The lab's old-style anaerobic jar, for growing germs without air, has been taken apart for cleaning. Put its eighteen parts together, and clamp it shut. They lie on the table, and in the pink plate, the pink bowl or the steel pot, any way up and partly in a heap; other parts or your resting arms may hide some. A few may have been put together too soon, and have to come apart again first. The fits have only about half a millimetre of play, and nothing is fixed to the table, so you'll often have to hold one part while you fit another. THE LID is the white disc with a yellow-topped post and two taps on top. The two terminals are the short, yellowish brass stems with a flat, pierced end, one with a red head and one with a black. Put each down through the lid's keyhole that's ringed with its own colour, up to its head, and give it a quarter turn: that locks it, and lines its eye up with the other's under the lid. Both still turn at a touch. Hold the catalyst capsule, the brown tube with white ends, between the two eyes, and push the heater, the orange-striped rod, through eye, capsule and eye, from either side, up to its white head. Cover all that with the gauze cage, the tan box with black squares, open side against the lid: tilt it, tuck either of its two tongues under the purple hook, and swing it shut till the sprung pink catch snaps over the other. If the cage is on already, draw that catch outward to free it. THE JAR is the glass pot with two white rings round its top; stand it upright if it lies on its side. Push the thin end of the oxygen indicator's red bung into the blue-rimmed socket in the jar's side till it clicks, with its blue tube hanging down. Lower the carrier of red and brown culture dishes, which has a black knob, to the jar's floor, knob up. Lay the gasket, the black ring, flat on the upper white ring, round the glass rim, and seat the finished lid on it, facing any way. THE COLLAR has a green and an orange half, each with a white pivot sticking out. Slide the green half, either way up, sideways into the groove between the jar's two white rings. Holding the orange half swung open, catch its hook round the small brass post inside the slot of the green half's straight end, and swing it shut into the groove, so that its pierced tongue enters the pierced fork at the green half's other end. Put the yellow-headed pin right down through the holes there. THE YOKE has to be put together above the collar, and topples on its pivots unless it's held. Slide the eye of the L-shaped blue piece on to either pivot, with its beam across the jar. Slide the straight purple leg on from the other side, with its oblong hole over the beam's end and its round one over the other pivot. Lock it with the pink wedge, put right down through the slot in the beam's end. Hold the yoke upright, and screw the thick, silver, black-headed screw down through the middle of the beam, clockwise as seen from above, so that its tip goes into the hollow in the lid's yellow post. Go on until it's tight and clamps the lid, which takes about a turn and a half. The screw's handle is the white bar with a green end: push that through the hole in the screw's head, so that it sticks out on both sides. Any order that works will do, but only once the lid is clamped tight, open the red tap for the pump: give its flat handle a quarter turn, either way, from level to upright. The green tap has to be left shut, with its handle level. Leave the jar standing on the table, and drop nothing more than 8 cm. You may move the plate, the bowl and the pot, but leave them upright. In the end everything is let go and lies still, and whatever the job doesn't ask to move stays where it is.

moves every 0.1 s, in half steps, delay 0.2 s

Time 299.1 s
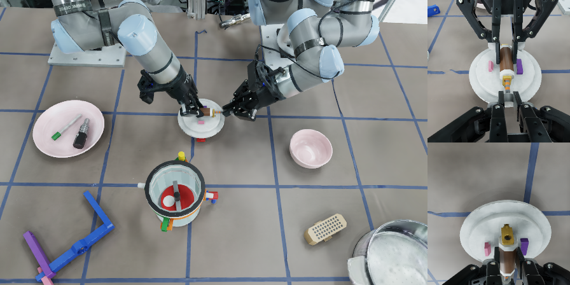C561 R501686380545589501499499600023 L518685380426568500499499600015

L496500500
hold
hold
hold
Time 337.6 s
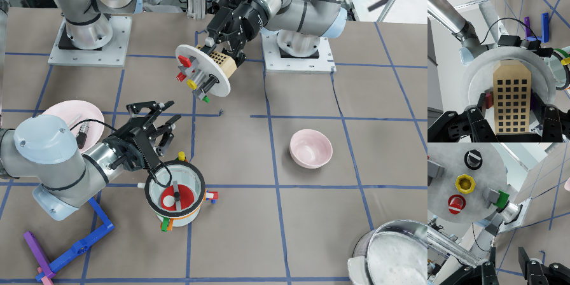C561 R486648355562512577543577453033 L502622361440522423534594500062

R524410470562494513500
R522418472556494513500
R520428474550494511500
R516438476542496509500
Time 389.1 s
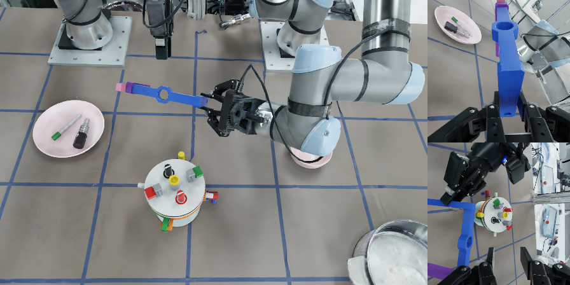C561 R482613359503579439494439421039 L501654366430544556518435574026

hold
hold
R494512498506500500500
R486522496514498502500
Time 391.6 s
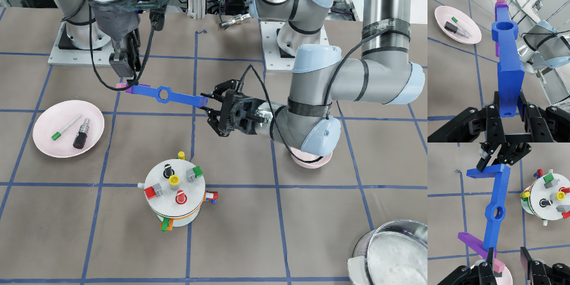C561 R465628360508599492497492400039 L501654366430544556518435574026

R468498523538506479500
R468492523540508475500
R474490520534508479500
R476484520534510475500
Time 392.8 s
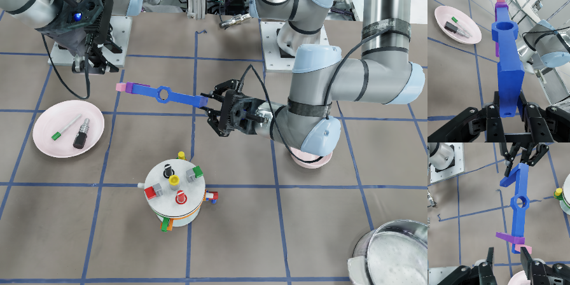C561 R456623366536588530491536407039 L501654366430544556518435574026

R484456500522518472500
R484456498522518472500
R486454496520518474500
R488460494518516478500
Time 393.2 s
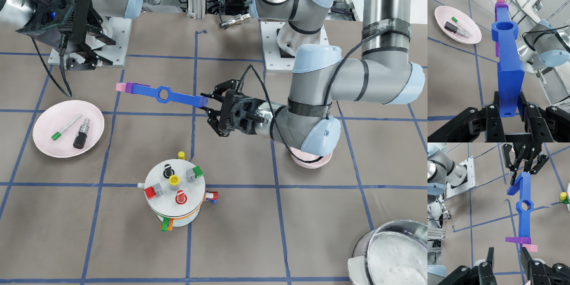C561 R454618367549580535489545412039 L501654366430544556518435574026

R488460492516516478500
R488460490514516478500
R486460488514518478500
R486460488514518478500
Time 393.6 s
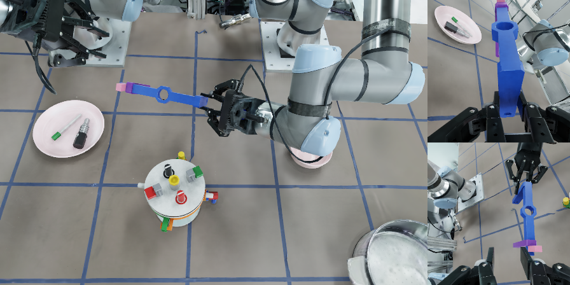C561 R452613366559572537488553416039 L501654366430544556518435574026

R490470490510514484500
R494480494506508490500
R496490496504504494500
R498496498
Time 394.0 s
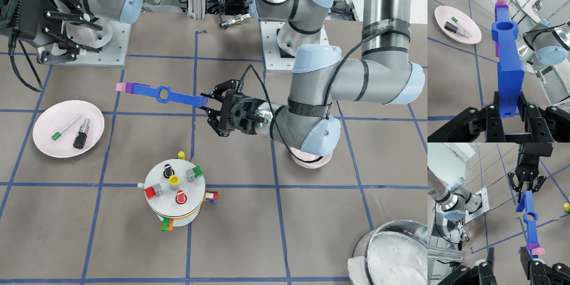C561 R451608365567565536487558420039 L501654366430544556518435574026

hold
hold
hold
R494536488504506494500
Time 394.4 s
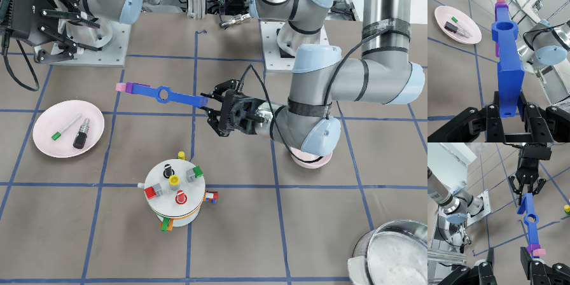C561 R450607365569563536487559420039 L501654366430544556518435574026

R480612470512520478500
R467684461517534464500
R463702465517540460500
R472662476513532468500
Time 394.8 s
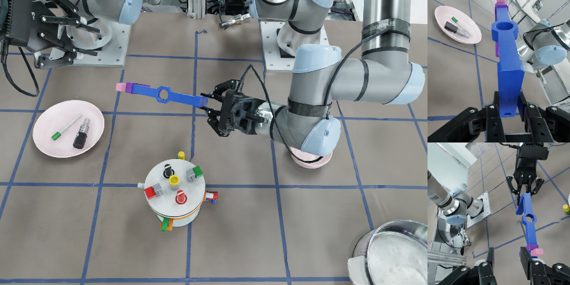C561 R450612363572560535487561422039 L501654366430544556518435574026

R482608488510522478500
R492560496506512488500
R496530498502506494500
R498514500
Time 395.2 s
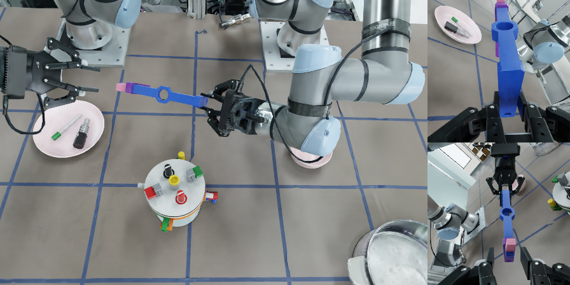C561 R446632359584547528486568428039 L501654366430544556518435574026

R500506500
hold
hold
hold
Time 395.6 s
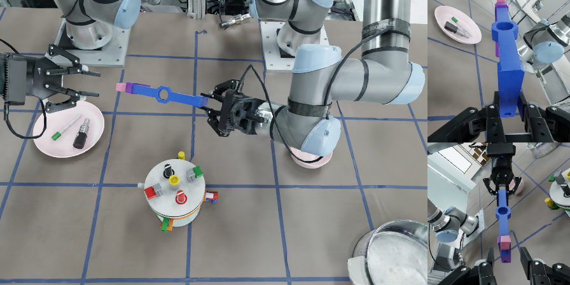C561 R445635359585545526486569429039 L501654366430544556518435574026

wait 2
R508504504500498500491
R514508506500498498491
R524514510502498496491
R532520511
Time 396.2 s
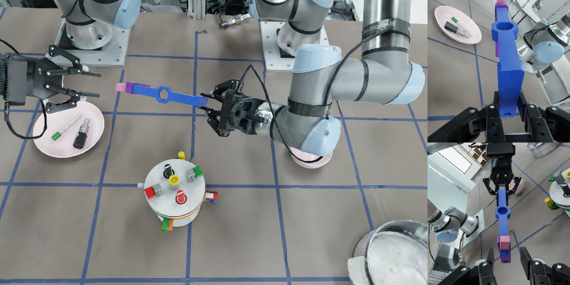C561 R446635359585545526486569429039 L501654366430544556518435574026

R532520511502498496495
R534520511
R536520511
R532518509
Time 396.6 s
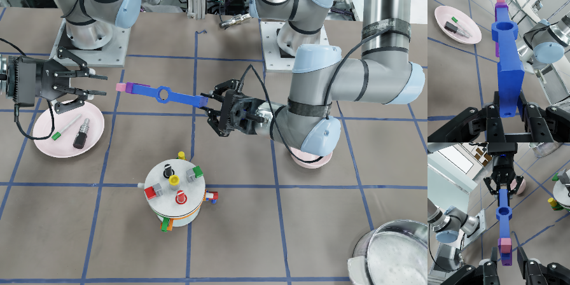C561 R449637360586544527488569429030 L501654366430544556518435574026

R528516510
R524512508
R518508506
R512506504
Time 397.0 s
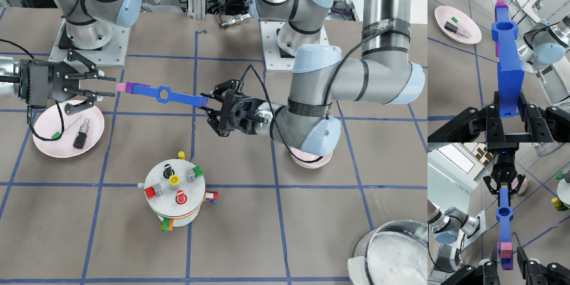C561 R453639362586543528488569429030 L501654366430544556518435574026

R508502502500500500470
R504502502500500500470
R502500502500500500470
hold
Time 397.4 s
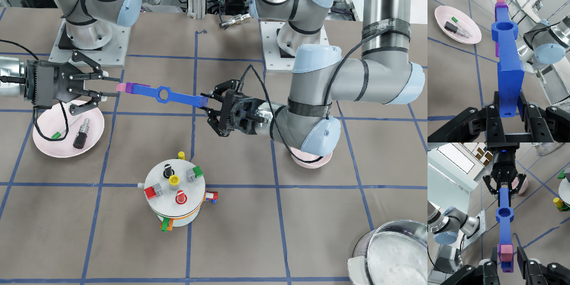C561 R454640362586543528488569429030 L501654366430544556518435574026

R500500500500500500478
R500500500500500500485
R500498498500500500485
R500496498500500500485
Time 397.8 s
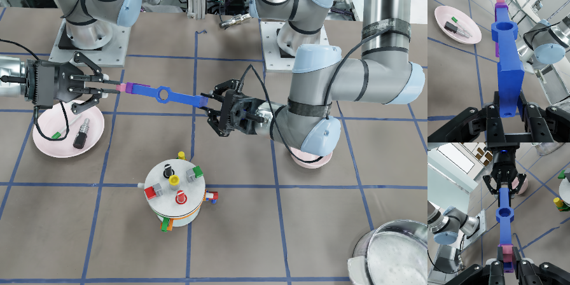C561 R454640362586543528488569429016 L501654366430544556518435574026

R500494494
R498490492
R496484488
R496480484
R494476478
R492472474
R492468470
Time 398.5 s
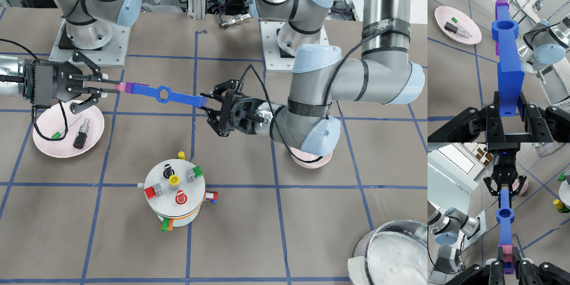C561 R454638361586543528488569429016 L501654366430544556518435574026

R489466468
R492468472
R492470474
R494478480
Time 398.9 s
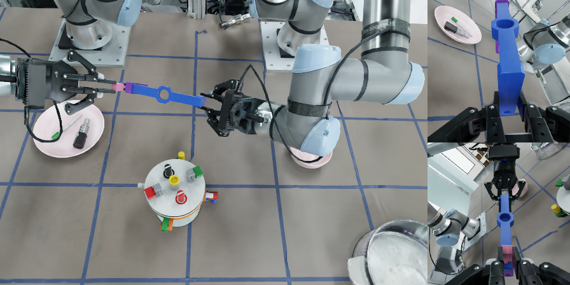C561 R453635358586543528488569429016 L501654366430544556518435574026

R496486486
R498492492
R498496496
hold
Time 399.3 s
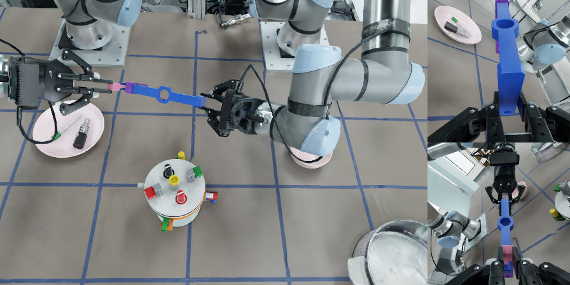C561 R453632356586543528488569429016 L501654366430544556518435574026

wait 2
R494496492
R484486480
R480482476
R480484478
R486488486
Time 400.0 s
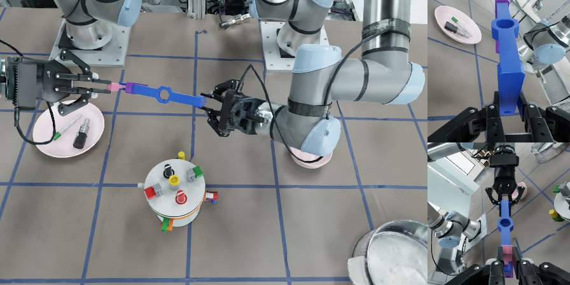C561 R452631355586543528488569429016 L501654366430544556518435574026

R492494492
R496498496
hold
hold
